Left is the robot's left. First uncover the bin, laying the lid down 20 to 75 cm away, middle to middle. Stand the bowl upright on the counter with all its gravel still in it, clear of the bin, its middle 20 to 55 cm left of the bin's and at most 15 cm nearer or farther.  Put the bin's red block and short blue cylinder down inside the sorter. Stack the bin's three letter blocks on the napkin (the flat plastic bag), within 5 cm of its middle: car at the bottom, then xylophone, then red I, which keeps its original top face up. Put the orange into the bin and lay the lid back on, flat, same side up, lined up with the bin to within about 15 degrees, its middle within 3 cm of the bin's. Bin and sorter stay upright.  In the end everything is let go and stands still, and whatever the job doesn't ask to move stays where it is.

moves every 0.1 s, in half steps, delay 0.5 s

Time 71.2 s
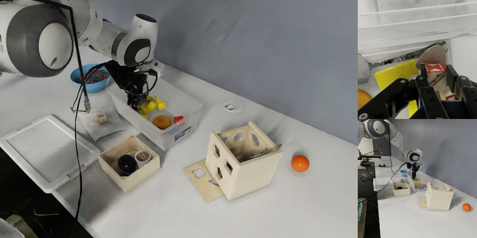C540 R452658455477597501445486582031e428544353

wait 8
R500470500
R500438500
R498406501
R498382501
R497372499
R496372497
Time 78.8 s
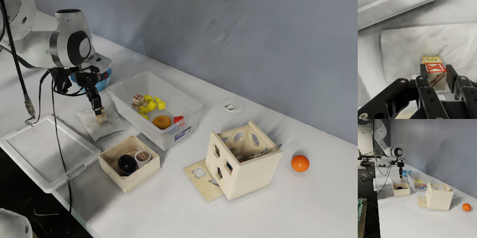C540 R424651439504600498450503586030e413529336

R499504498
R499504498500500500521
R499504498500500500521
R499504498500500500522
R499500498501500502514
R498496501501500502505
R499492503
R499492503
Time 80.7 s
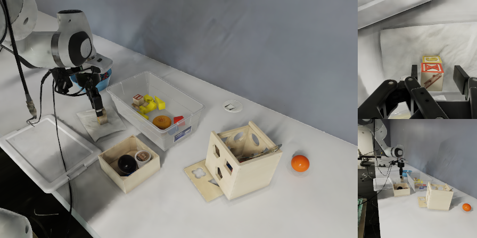C540 R424651439503600498450503587052e413528336

R555450536501558506500
R560464542499560507500
R565476549499560507500
R569488556498560505500
R569500562496560506500
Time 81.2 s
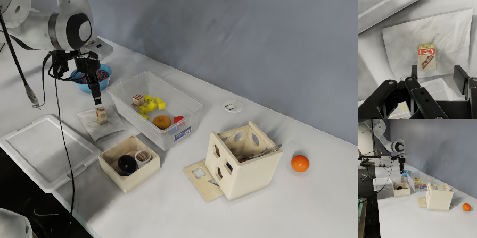C540 R428636442500600500467500594052e413527332

R571508566497560508500
R572518568497560508500
R572524568499560507500
R569536567497560508500
R565546567497560508500
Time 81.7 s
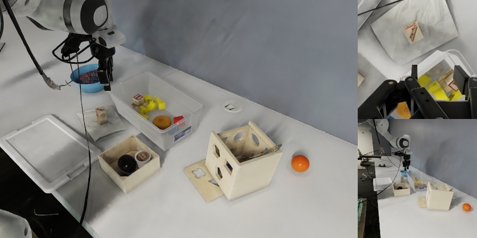C540 R440628449497600503502497600052e416528335

R555562560497560508500
R544576555499558507500
R529564542497542504500
R516568534499530503500
R507564528500520500500
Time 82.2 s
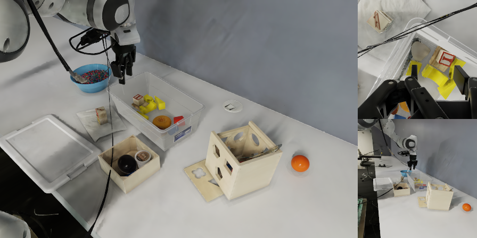C540 R453630458493600507538496593052e420534343

R503562525500516500500
R503560521500512500500
R501546517502510499500
R500540518502508499500
R498536514502506499500
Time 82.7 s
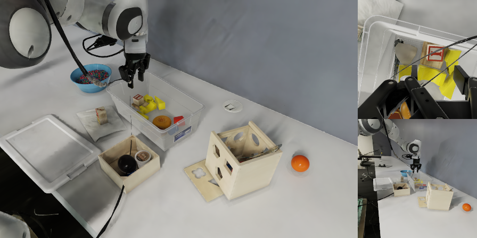C540 R458640464492599507559499581052e422540351

R497538512
R497540512
R496542511
R496542511
R495538509
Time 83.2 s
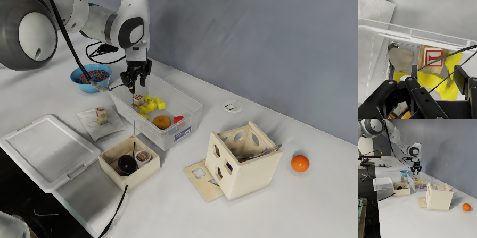C540 R458645465492599508561499580052e423542353

R495530509
R494524507
R494520507
R494520507
R494520507
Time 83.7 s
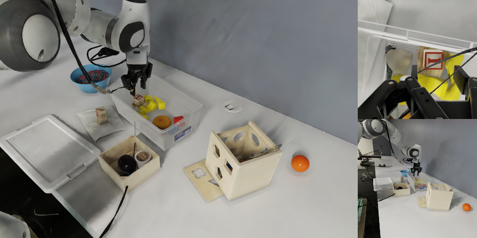C540 R458649465492599508561499579052e423543354

R496520506
R497514504
R498508501
hold
hold
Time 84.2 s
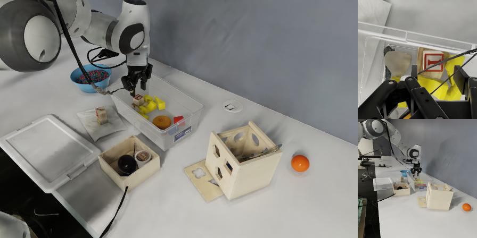C540 R458650466492599508561498579052e423544355

R502496499
R502496499
R500496500
R500496500
R502496499
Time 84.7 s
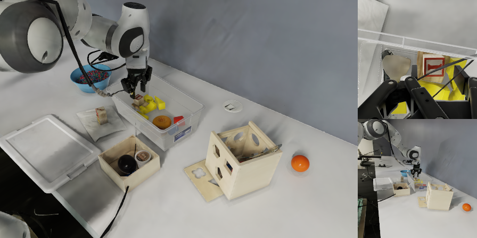C540 R457652467492599508562498578052e423545356

R502496499
R502496499
R500496500
R502496499
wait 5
R499508498498500501500
R497514499496500502500
R497514499
R497520499
R497526499495500504500
R498526501
R496526502
R497524504
R498522505
R497520508
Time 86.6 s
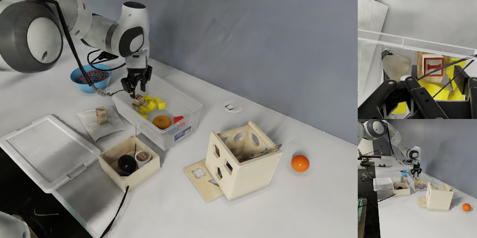C540 R457652467492599508562498578052e423545356

R497518508
R497516508
R498514510
R498512510
R498512510
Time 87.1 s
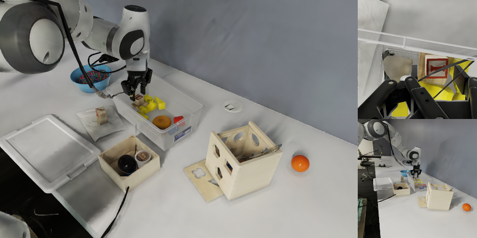C540 R457655466491599507563500578052e423546357

R498512510
R500512509
R501508506
R502504504
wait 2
R498496496
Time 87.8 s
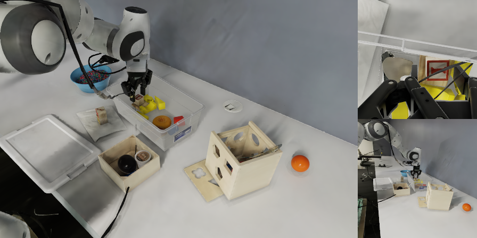C540 R457657466491599507563500578052e424547357

R498498496
R498498496
R498498496
hold
hold
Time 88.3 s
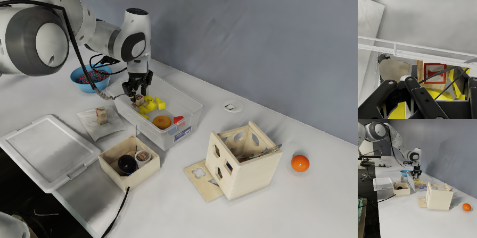C540 R457657467490599507563501578052e424548358

hold
hold
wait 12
R499502498500500500460
R499502498500500500460
R499500498500500500460
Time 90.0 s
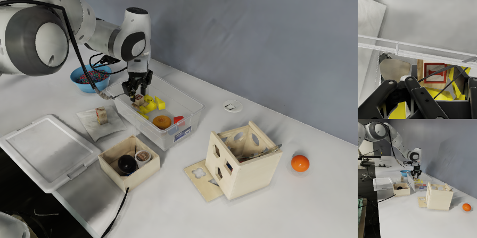C540 R457657467490599507562501578052e424548358

R500500500500500500461
R500500500502500499470
R500500500502500499470
R500500500502500499470
hold
R502500504
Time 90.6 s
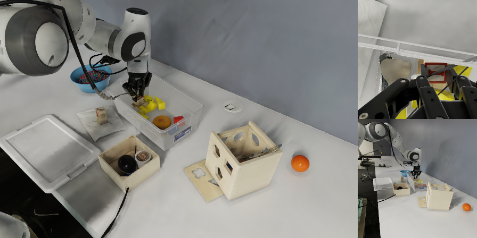C540 R457657467490599507562501578030e424548358

R502500504
R500502504
R500502504
hold
hold
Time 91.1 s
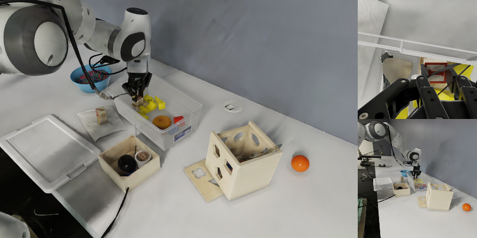C540 R457657466490599506562501578030e424547358

hold
R500472500
R500442500
R500410500
R500390496
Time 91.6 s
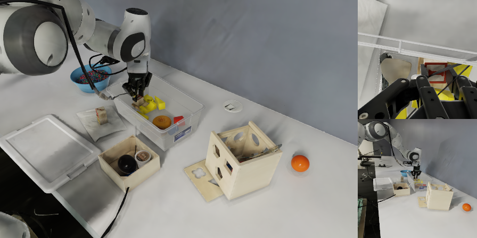C540 R457657467490599507562500578029e424546357

R501380493
R506382493493500499490
R494390483492506497490
R484398472492512497490
R464428453491520495490
R450452437491524495490
R438474421491526495490
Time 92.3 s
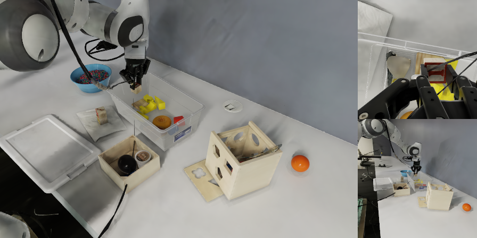C540 R456639468489599510561499579029e423541352

R453488429493520494490
R455496428496520495490
R455502428497524495490
R448506423497526495490
R461504437497522495490
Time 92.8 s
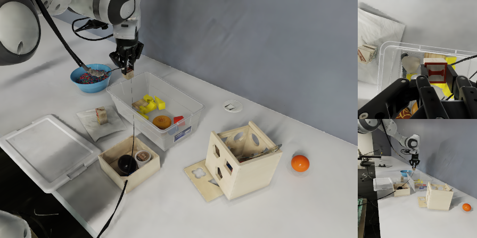C540 R448625463488599510567501574029e419535344

R456508437497522495490
R456514435499524494490
R450520433499526494490
R460516444499520494490
R473528457500516496490
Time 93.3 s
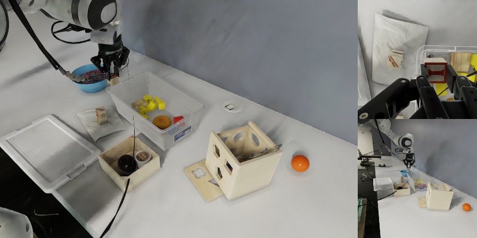C540 R436625451489599509575502566029e415527333

R488534475500514496490
R499542485500512496490
R500540491500512496490
R501528497500510496490
R502522504500508496490
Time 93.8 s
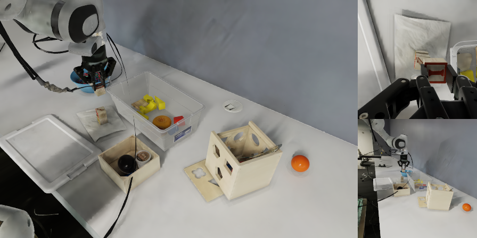C540 R427629442490599510581502559029e413524325

R504518509500506496490
R505518511500506496490
R506520513498506496490
R506522513498506496490
R505524515498506496490
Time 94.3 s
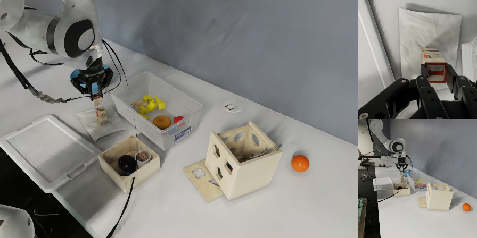C540 R426637438491599510583502556029e413523324

R505520515498506496490
R505514515499506498490
R504508518499506498490
R504504518501506497490
R504502518501506497490
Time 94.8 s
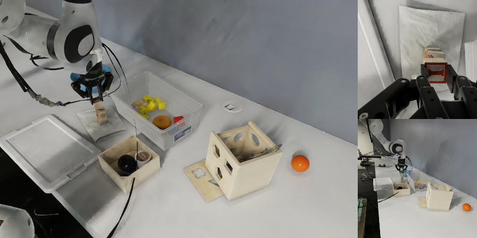C540 R426640438491599510583501556029e413524324

R503502516499506498490
R504502513
R504500513
R505500511
R503500507
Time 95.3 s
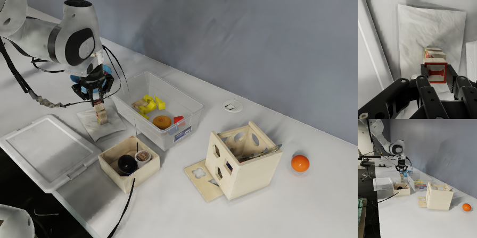C540 R426641438492599511583501556029e413524325

hold
hold
R502498495
R501498493
R499498494
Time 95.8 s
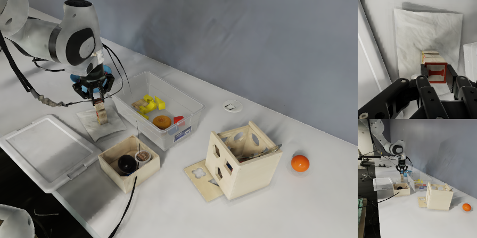C540 R426641440492599511584501554029e413524327

R499498494
R500496496
R500496496
R501496497
R501496497
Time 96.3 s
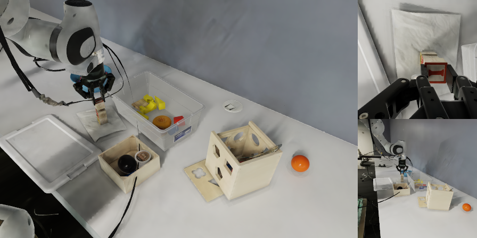C540 R427642440493599511584500554029e412525327

R501498497
R501498497
R501498497
hold
hold
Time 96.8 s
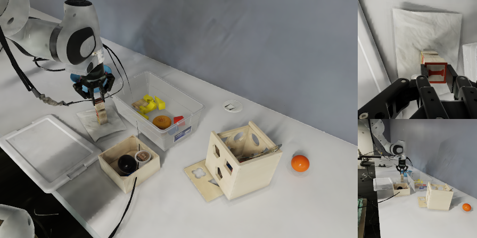C540 R427641440493599510584501554029e413525327

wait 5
R497504499498504501490
R496508500495508504490
R495510503494510505490
R496510506494512505490
R496508511495510504490
R496508515497508504490
R497508517497504504490
R497508517
R498508519499502503522
R497508517500502504522
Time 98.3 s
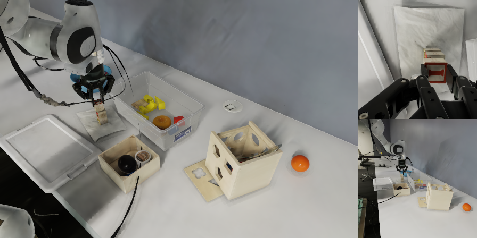C540 R426642438492599507587503550029e413525327

R497508512501502502522
R499506507501502502515
R499502503501500502505
hold
hold
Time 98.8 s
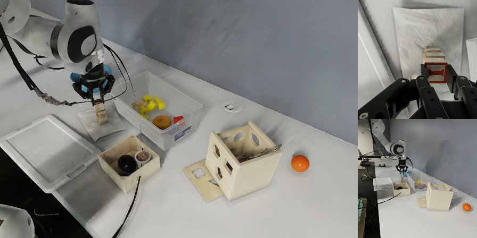C540 R426642440491599507587505548037e413525328

hold
R501498497
hold
hold
hold
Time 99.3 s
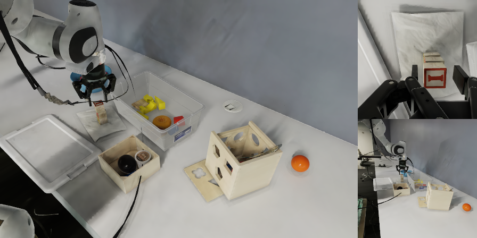C540 R426643441490599507588506547051e413526330

R506468495
R512440492501500497500
R538430486502506495500
R563432479501510493500
R584444471501512488500
R596460470500516487500
R598474469500518487500
R596482470498518487500
R569490474498514490500
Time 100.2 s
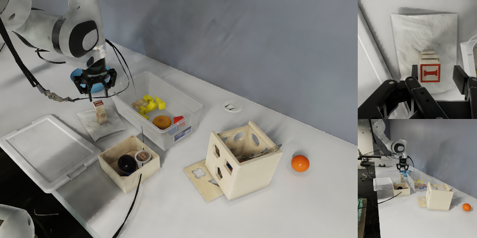C540 R431634441491599509589504546051e413525327

R570492475499514489500
R575492475500516487500
R588492476500518487500
R571494482501514488500
R575496486503514488500
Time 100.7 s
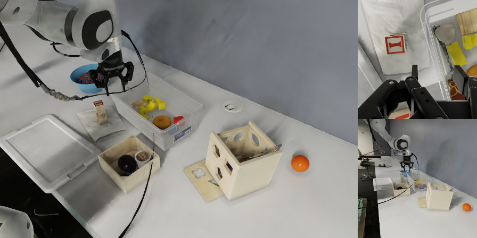C540 R448630437497599511592499539051e416523323

R581498488505516487500
R591502487504518485500
R575504491503514488500
R578512492503514488500
R582520494502514486500
